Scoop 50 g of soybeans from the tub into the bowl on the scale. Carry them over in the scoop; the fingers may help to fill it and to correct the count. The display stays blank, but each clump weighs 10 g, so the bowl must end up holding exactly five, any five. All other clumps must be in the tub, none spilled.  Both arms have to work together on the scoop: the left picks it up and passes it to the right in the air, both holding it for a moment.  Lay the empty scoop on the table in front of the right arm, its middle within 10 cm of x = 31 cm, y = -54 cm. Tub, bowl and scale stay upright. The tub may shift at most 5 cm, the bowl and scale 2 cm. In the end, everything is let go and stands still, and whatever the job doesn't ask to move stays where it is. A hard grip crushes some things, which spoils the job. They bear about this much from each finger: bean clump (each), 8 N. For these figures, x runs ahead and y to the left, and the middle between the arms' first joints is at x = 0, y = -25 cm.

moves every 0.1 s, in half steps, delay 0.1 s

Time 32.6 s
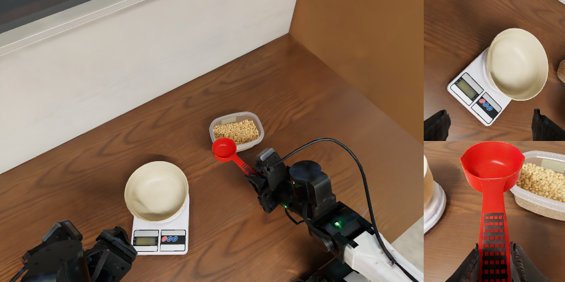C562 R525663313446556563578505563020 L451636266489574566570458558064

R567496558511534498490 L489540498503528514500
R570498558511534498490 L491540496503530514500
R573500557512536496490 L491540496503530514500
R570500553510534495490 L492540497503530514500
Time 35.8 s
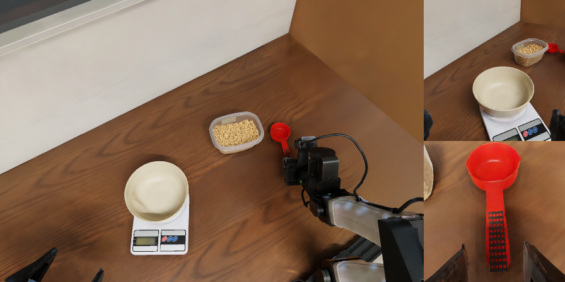C562 R557685335489569572599504512039 L440632258535524591593505463088

R457390565501486484500 L491528506493502488500
R450404565492482483500 L491528506493502488500
R439414572489480481494 L492524505494502491500
R437428574486478481494 L496516502497502493500
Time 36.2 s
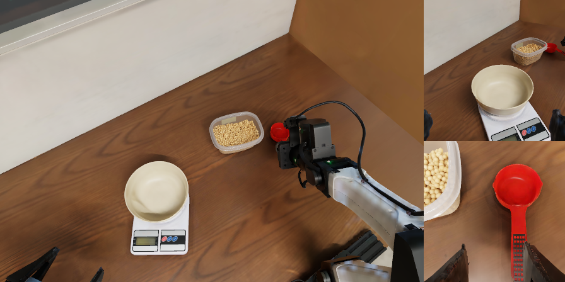C562 R549675341487580559598502519037 L439634259536525590593501463088

R435436570483478482494 L499508502
R437436571483478482500 L500506500
R432434571483476482500 L500508500
R431436572484474485500 L499508502
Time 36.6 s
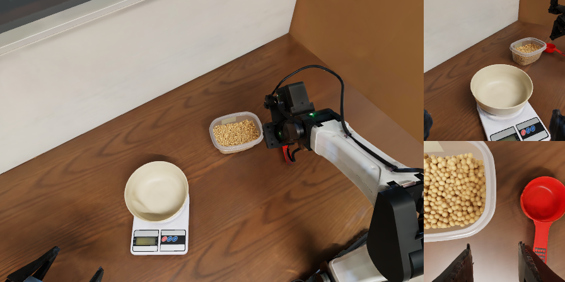C562 R539670347489592537596501528032 L439634259537524590592501462088

R430446571484474485495 L497508501
R433456566486474488495 L497508501
R448466554495478492500 L499508502
R465486542505482496500 L500508500
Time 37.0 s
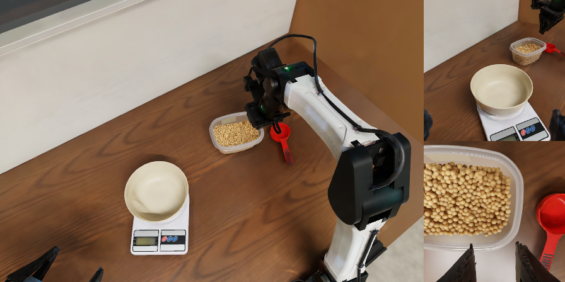C562 R531667354493598519593500536028 L439634259537524590592501462088

R479498529511486498500 L500508500
R483506522510488499500 L500508500
R482510520510488499500 L500508500
R484516513507488497500 L500508500
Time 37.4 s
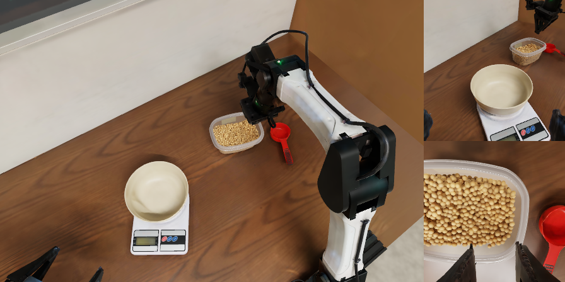C562 R529668357492598520593500537028 L439634259537524590592501462088

R487520508505488496500 L499508502
R486520507505488496500 L500508500
R487518508505488496500 L500506500
R487518508505488496500 L500504500
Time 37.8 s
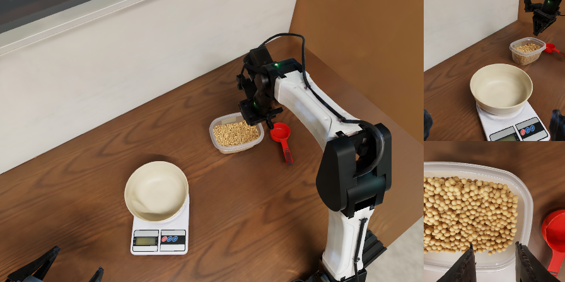C562 R529671357492598519593500537028 L439635259537524590592500462088

R490514508505488496500 L500504500
R490508508505488496500 L500504500
R490502508507488497500 L500504500
R490500508507490497500 L500504500
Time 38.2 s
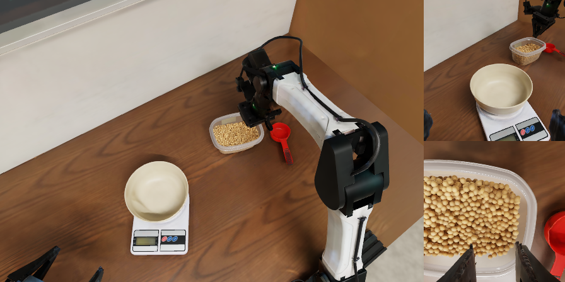C562 R529673357493598519593500538028 L439635259537524590592500462088

R490500508507490497500 L500504500
R490498508507490497500
R490498508507490497500
R490498508507490497500
R490498508507490497500
R490498508507490497500
R493500507506490499500
R497500505504494498500
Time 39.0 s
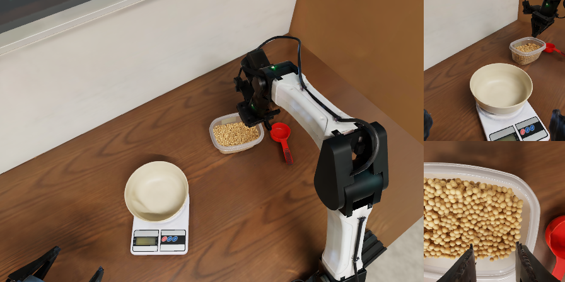C562 R528673358492598520592499540028 L439635259537524590592500462088

hold
hold
hold
R482522498493498496500
R463544495483498494500
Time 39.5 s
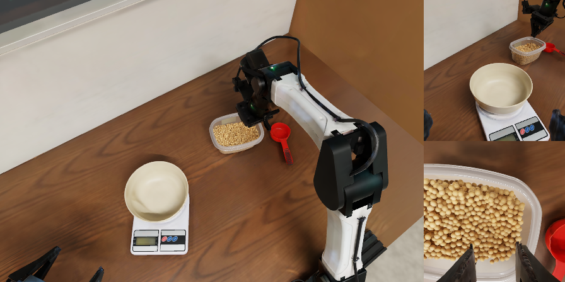C562 R527674358492598520591499542028 L439635259537524590592500462088

R457566496481498492500
R463568505489502495500
R479544510497506498500
R488534518502506501500
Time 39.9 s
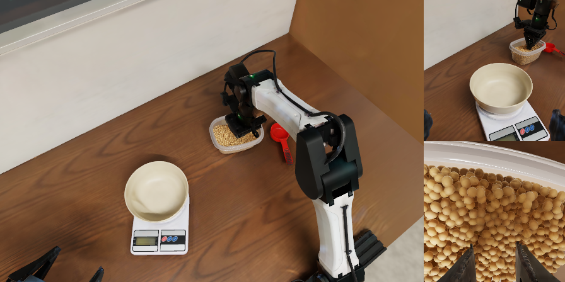C562 R521687355496600507589500545028 L439635259537524590592500462088

R496542517503506499500
R497542486
R500542452495506497500
R477536444489504498500
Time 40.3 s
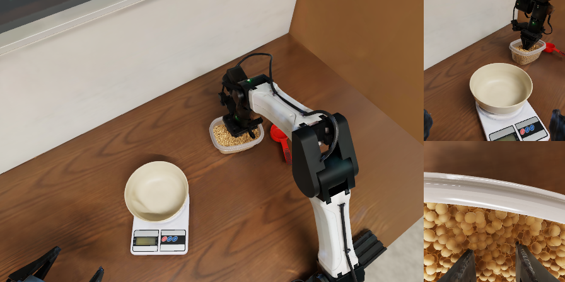C562 R520691356496599512590498544028 L439635259537524590592500462088

R450526460491504499500
R448526495493502503500
R446530527496500509500
R456532524495500511500
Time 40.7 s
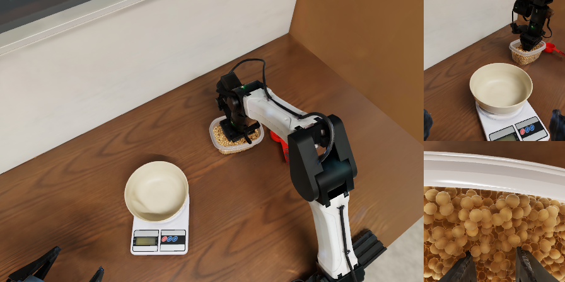C562 R518692356501599513590494543027 L439635259537524590592500462088

R491534525495500511500
R530536517493500507500
R538536508491500503500
R531538482488500500500
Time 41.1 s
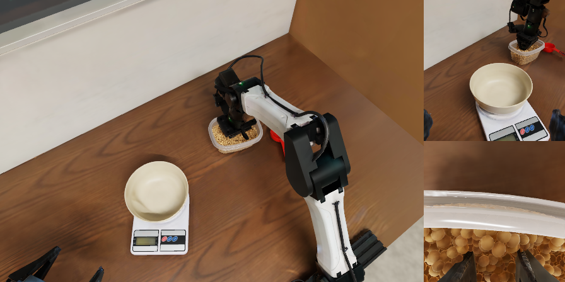C562 R516692359494599514590500544027 L439635259537524590592500462088

R527542455487502494500
R524534456487502491500
R523526460485502490500
R524522463483504489491
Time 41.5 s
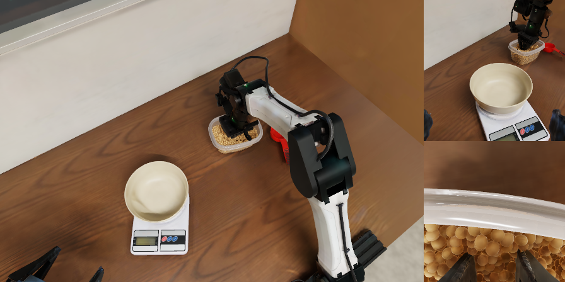C562 R516692359491598516590501544027 L439635259537524590592500462088

R526518464485504490491
R526518467485504490495
R525518469485504490500
R524494470488504490500
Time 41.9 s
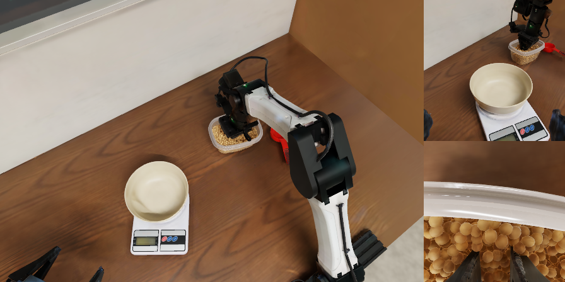C562 R516692358492599514590501545020 L439635259537524590592500462088

R520470473489504491500
R514430483494504494500
R503392502504504501500
R514366523514506504500
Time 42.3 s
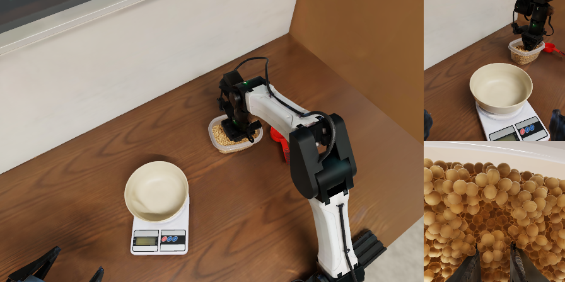C562 R519688352497600504590501544020 L439635259537524590592500462088

R527350532520508506500
R553374537522510507500
R577402543523514505500
R586430537517514504500
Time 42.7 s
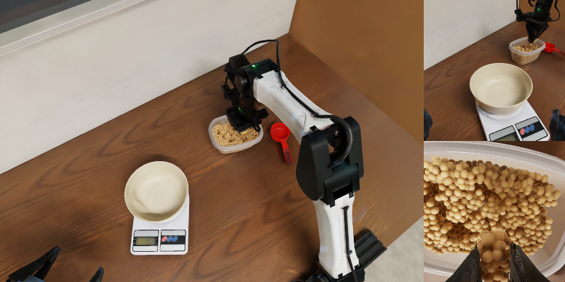C562 R525675355496600508591500541020 L439635259537524590592500462088

R591450526512512500500
R591460519510510499500
R586462515510508499500
R588464519513510499500
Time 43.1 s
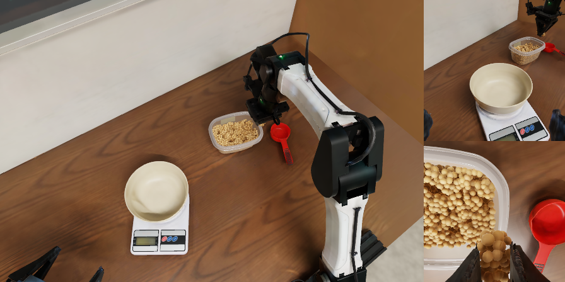C562 R539674358497600509594500534020 L439635259537524590592500462088

R585464520513510499500
R580466516513508499500
R559466512513506499500
R538480508510502499500
